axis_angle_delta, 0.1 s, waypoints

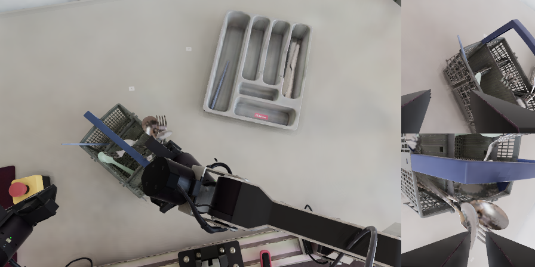R 274 49 219, 64 32 -70, 50 52 69, 15. L 229 308 219, 64 -18 -75, 15 -92 35, 39. Camera 147 -1 762, 26 -5 -96, -19 -98 0

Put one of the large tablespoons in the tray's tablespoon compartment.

right position: 0.1 0.0 -0.1; rotation: -0.46 -0.89 0.04 0.2; gripper: 1.7
left position: 0.0 0.0 -0.1; rotation: 0.65 0.63 0.43 0.4; gripper: 4.0
